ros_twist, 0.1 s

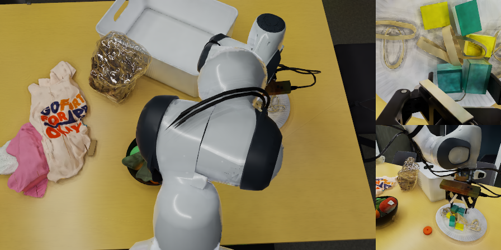R 509 -273 32, 0 0 -100, 4 100 0, 71. Camera -2 -5 1014, 40 -5 -92, -14 -99 0

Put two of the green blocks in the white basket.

twist: {linear: {x: 0.000, y: 0.000, z: 0.000}, angular: {x: 0.00, y: 0.00, z: 0.00}}
gripper: {position: 0.071}
